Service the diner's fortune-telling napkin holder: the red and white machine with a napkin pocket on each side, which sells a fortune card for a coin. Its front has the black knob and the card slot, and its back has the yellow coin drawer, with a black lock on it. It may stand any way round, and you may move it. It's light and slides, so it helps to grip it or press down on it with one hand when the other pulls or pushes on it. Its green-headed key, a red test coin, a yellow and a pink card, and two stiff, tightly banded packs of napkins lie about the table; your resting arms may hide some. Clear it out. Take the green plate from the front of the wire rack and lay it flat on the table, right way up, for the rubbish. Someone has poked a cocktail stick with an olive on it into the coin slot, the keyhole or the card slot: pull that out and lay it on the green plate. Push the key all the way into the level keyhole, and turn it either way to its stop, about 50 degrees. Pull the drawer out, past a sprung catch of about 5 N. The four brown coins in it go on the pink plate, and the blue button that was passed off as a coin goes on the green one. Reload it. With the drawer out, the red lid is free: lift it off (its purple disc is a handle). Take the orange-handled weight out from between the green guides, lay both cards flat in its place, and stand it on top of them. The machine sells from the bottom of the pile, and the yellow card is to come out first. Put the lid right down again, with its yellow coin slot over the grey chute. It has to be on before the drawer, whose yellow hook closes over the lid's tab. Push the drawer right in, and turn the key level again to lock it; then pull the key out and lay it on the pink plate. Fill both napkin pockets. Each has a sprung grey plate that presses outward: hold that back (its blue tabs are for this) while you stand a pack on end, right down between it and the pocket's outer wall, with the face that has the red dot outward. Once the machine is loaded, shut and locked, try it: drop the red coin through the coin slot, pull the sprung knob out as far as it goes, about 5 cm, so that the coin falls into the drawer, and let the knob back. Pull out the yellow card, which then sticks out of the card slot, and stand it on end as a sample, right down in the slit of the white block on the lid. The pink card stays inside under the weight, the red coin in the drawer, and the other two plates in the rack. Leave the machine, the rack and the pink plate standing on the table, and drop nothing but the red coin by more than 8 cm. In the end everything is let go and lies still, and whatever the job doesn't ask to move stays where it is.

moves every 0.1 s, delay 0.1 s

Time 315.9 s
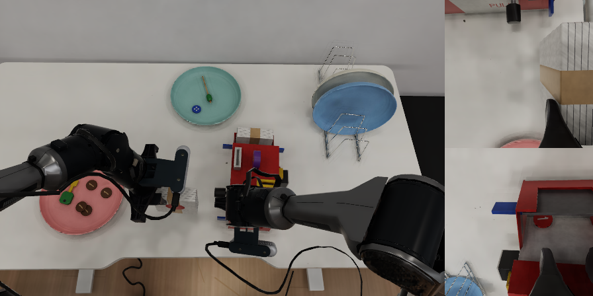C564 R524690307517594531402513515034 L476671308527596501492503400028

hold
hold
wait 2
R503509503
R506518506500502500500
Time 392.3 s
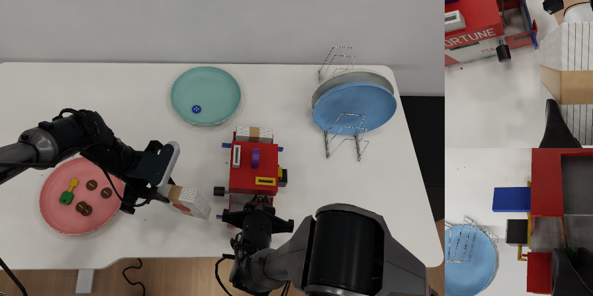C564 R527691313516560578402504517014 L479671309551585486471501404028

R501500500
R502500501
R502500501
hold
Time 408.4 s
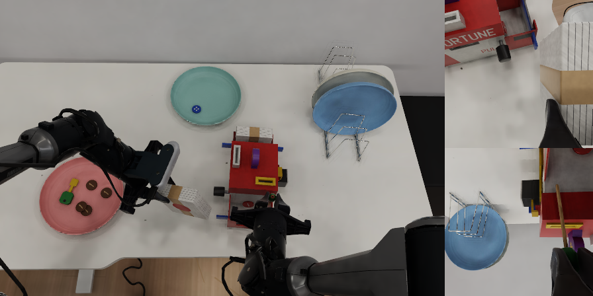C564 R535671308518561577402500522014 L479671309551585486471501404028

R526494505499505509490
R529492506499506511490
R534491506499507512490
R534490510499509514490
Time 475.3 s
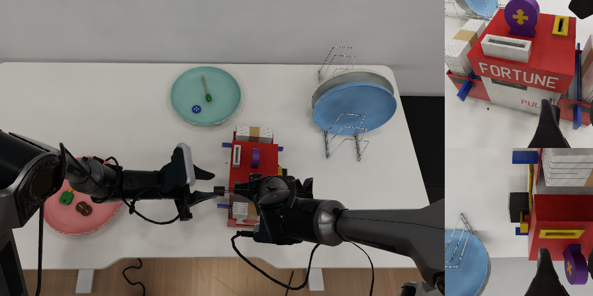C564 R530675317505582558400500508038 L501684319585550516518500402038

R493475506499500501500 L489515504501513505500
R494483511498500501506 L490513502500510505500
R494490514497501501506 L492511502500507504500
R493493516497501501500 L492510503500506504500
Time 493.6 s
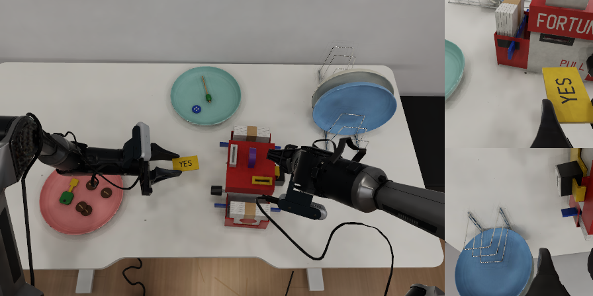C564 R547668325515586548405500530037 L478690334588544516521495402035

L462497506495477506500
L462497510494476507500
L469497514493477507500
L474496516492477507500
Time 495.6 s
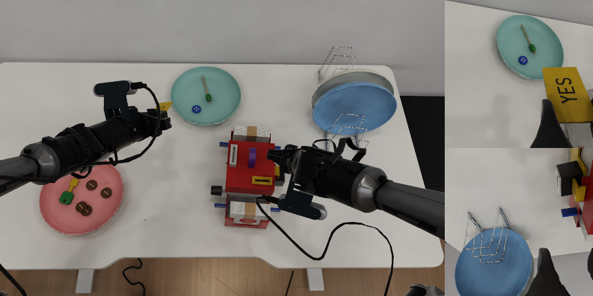C564 R547668325515586548405500530037 L469663350536566565591461489036

L494491489492484502500
L502486493495485496500
L510479497497485490500
L517480498494485487500
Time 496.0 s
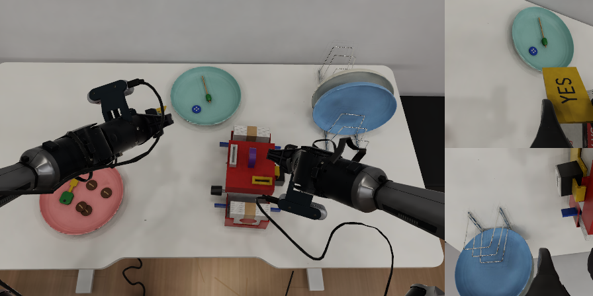C564 R547668325515586548405500530037 L468660346526572564591459509036

L521485497491485487500
L522493496486484489500
L522499495483485491500
L522505493481485493500
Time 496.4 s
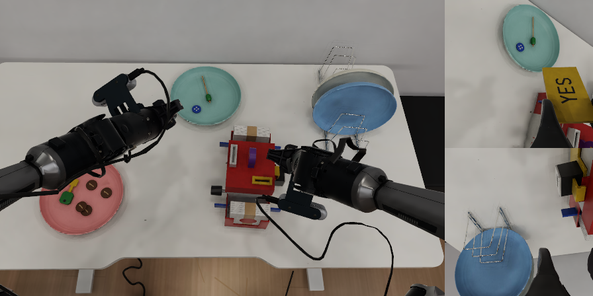C564 R547668325515586548405500530037 L475655345527574562580447528036

L523507492480486493500
L523507491480486493500
L524506491480485493500
L524506491479485492500
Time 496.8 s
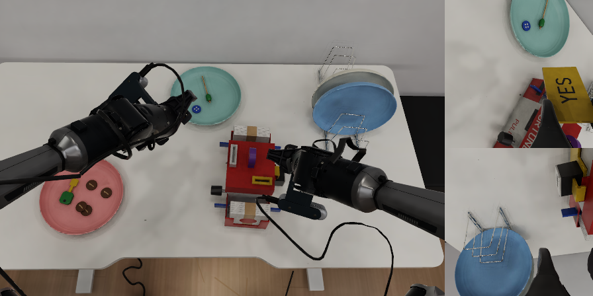C564 R547668325515586548405500530037 L482656343525583550570449550036

L524506490479485492500
L524506490479485492500
L525505489479485493500
L525505489479485493500
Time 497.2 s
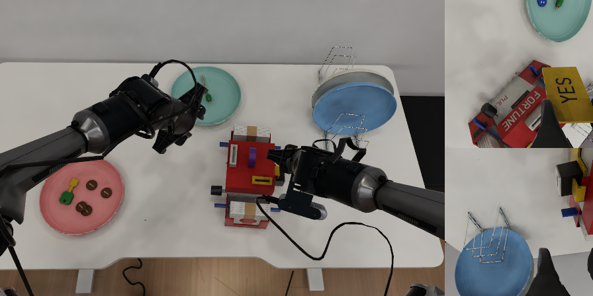C564 R547668325515586548405500530037 L489658341526589537555455571036

L525505488479486492500
L525505488479486492500
L524505489479486492500
L524504489479485492500
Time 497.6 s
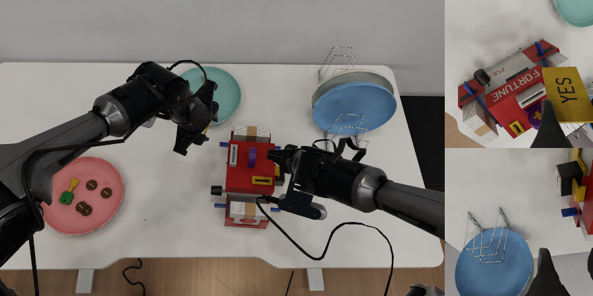C564 R547668325515586548405500530037 L498659338530593521536469588036

L523504489479485492500
L523503489479485492500
L522503490480486493500
L515502492485490495500
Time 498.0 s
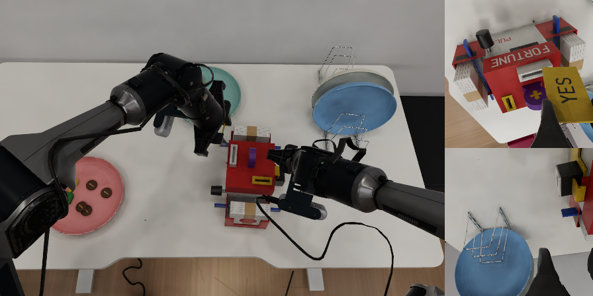C564 R547668325515586548405500530037 L505660336536593510520482596036

L512503493487492496500
L511505493488493497500
L511505494489494497500
L507506495492496498500
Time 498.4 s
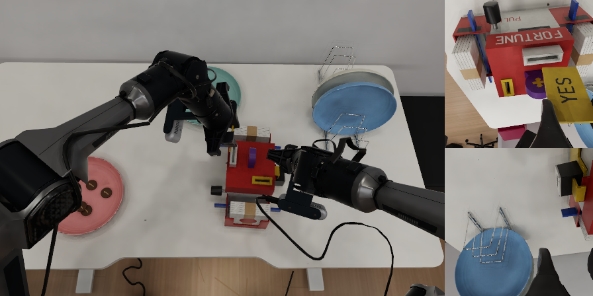C564 R547668325515586548405500530037 L510661335540591503510492599036

L504507496494498499500
L502508497495498500500
L502510497496499500500
L501508497496499500500
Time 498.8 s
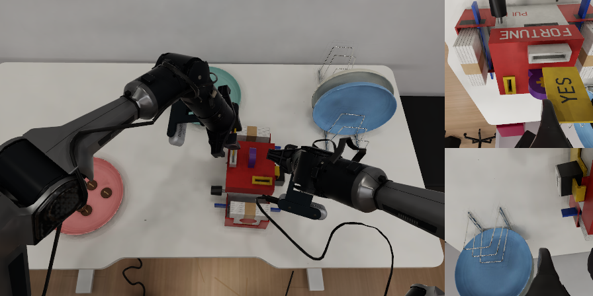C564 R547668325515586548405500530037 L511664335541591500508497600036

L501506496497499500500
L501505497
L501504497
L501503497
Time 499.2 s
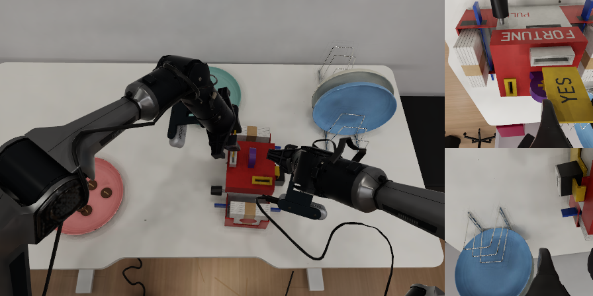C564 R547668325515586548405500530037 L511664334542591499507497600036

L501503497
L500503497
L500503497
L500502498
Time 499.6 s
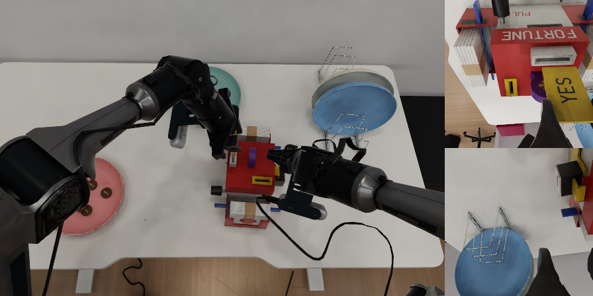C564 R547668325515586548405500530037 L511665334542591499507498600036

L500501498
hold
hold
hold
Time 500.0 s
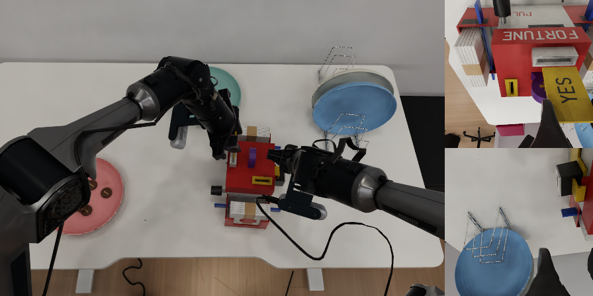C564 R547668325515586548405500530037 L511665334542591498507499600036

L499502499499501499500
L499505498499501498500
L498505498
L498506500
L500505503
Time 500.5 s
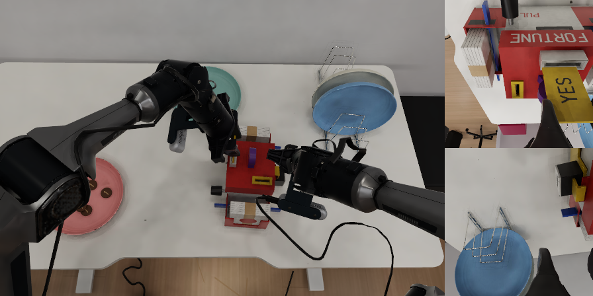C564 R547668325515586548405500530037 L511667332542590495507502600036

L500504504
L500506504
L500508503
L499509503
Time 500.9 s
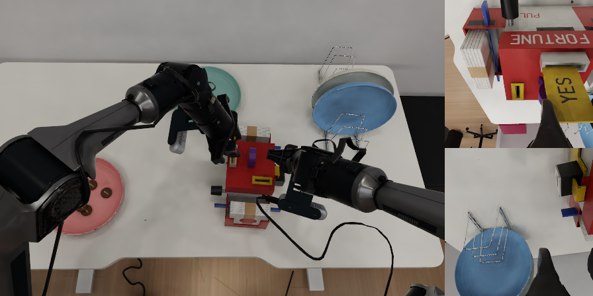C564 R547668325515586548405500530037 L511668332543590496507502600036

L499512503
L499515503
L498516503
L500500500500500500500
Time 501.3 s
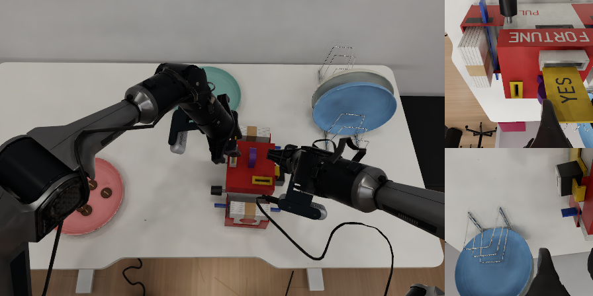C564 R547668325515586548405500530037 L511668332545589496507501600036

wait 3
L500498501
L500494500
L500494501
L500495501
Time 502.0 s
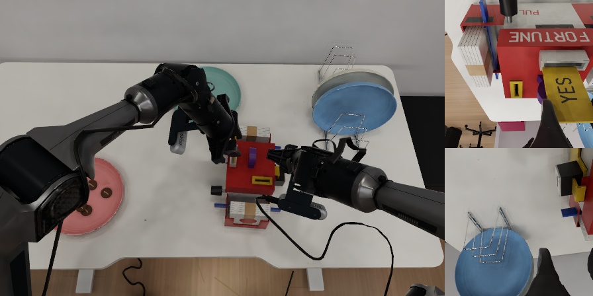C564 R547668325515586548405500530037 L511667332545589496506502600036

L500495501
L500495501
L500496501
L500496501
L500496501
L501496501
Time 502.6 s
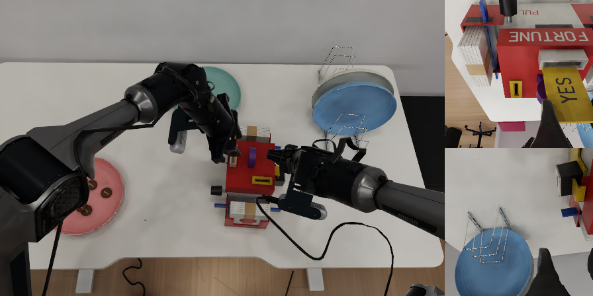C564 R547668325515586548405500530037 L511667333544590496506501600036

L501497500
L501498500
hold
hold
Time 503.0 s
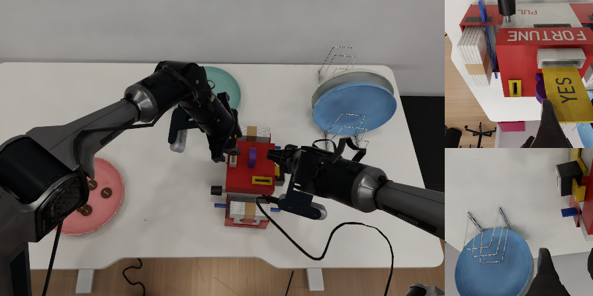C564 R547668325515586548405500530037 L511667333544590496506501600036

L501499500501501502500
L500498501502501504500
L500499501501501503500
hold
L499503500
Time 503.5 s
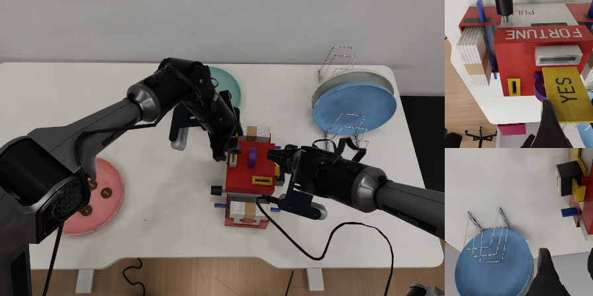C564 R547668325515586548405500530037 L512665333542591498508499600036

L499504500
L500504500
L500504500
L500503500
hold
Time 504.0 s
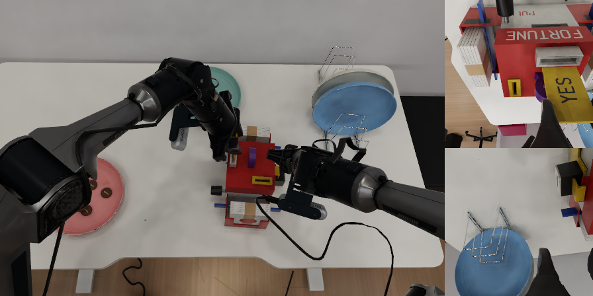C564 R547668325515586548405500530037 L512666333542591497508500600036

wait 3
L498501502
L496502503500499501500
L496502503
L497501503
L497500502
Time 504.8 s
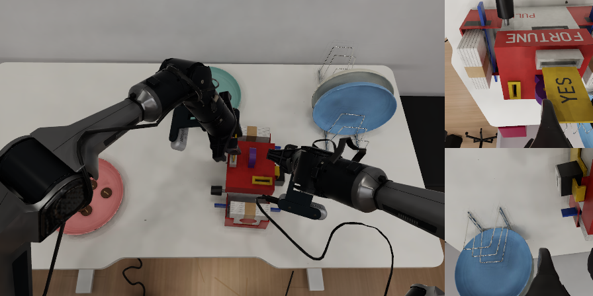C564 R547668325515586548405500530037 L511667333541591497508500600036

L498500502
L498500502
L498500502
L498500502
L498500502
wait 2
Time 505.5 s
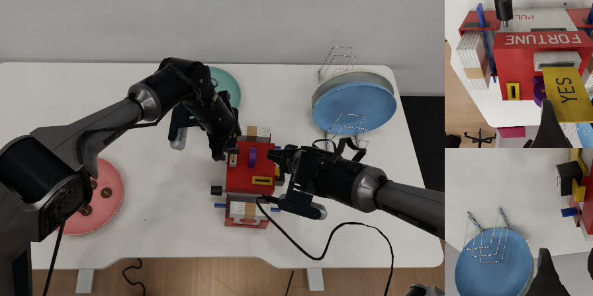C564 R547668325515586548405500530037 L511667334541591497507500600036

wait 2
L501500498500501501500
L503500497499502501500
L503503497
L503506497
L503507497
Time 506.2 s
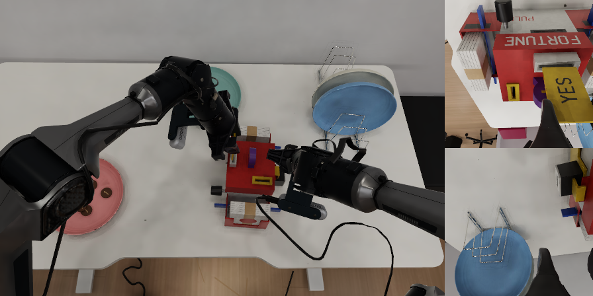C564 R547668325515586548405500530037 L511667334540592496508501600036

L502508498
L502509499
L501510498
L501513498
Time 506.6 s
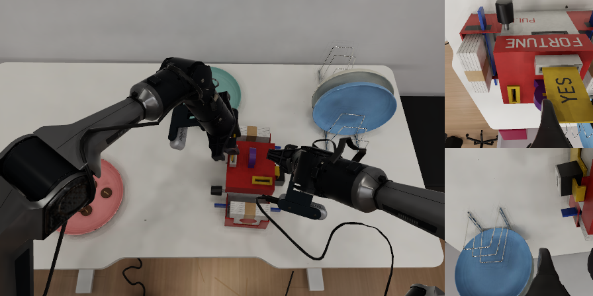C564 R547668325515586548405500530037 L511668334540592496508501600036

L501515498
L500515498
L500513497
L500509497
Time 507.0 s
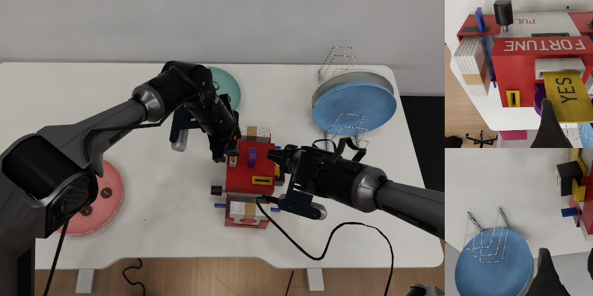C564 R547668325515586548405500530037 L511670334540592496508501600036

L500506497
L500506497
L500506497
L500506497
L500505498
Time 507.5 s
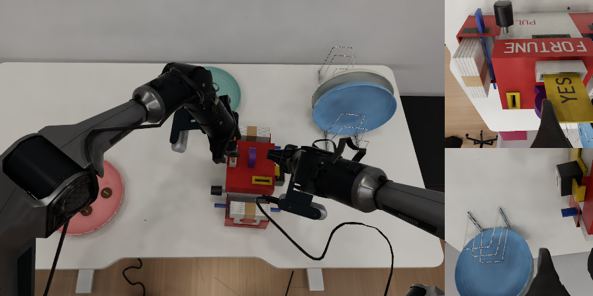C564 R547668325515586548405500530037 L511671334540592496508501600036

L500503498
L500502498
hold
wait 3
L500501499500499500514
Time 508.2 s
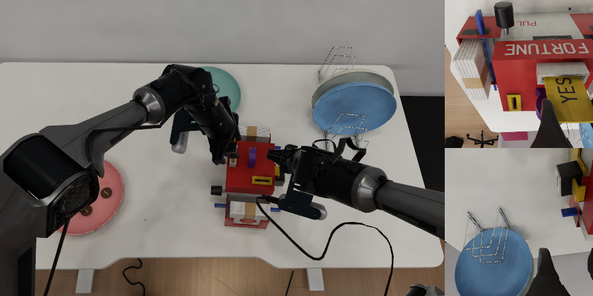C564 R547668325515586548405500530037 L511672334540592496508501600036

L500501499500499500513
L501499500500499500508
L503496503
L502495504
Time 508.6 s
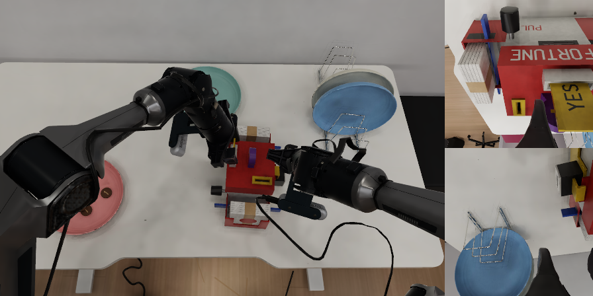C564 R547668325515586548405500530037 L510673332539592494508503600048

L502496504
L502496504
L501497503
L495484502
L488472502
L482460502
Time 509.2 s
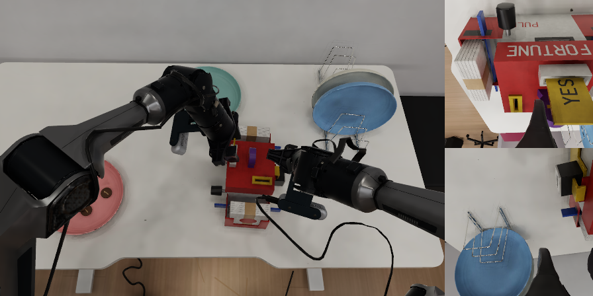C564 R547668325515586548405500530037 L511671333540592496508501600048

L478455501
L483470500
L488485499
L493495498
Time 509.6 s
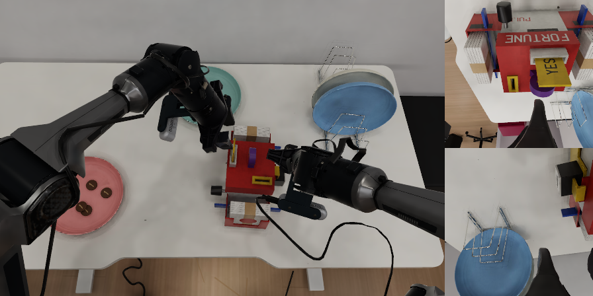C564 R547668325515586548405500530037 L507659335541591497508500600048

L495498498
L495498498
L495498499
L496498499
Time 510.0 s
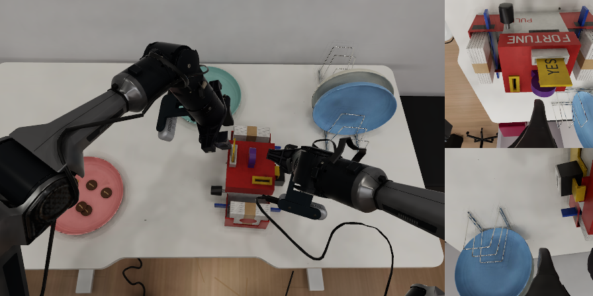C564 R547668325515586548405500530037 L506659334540591496508500600048

L497498500
L498499500
hold
hold
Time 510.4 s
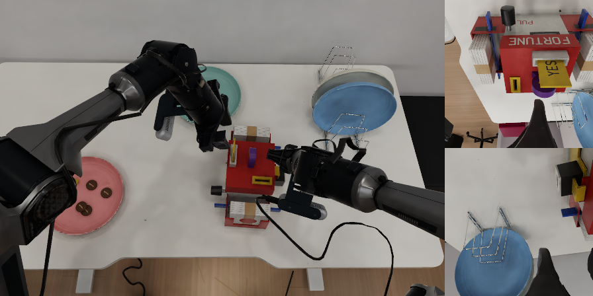C564 R547668325515586548405500530037 L505658334540592496507501600048

hold
hold
hold
hold
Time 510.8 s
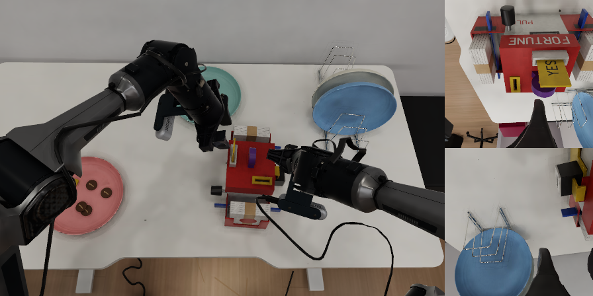C564 R547668325515586548405500530037 L505658334540592496507501600048

hold
hold
hold
hold
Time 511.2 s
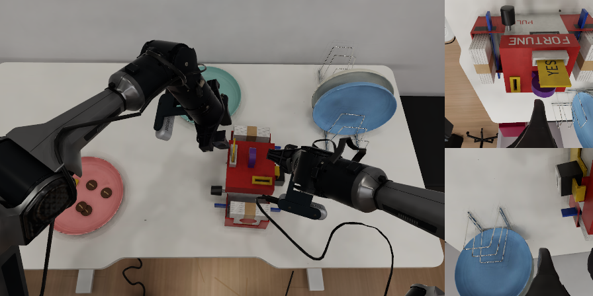C564 R547668325515586548405500530037 L505658334540592496507501600048

hold
hold
hold
hold
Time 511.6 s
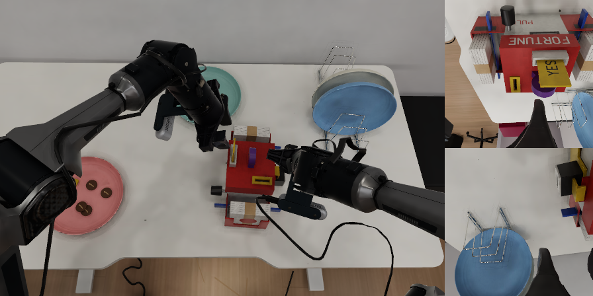C564 R547668325515586548405500530037 L505658334540592496507501600048

done
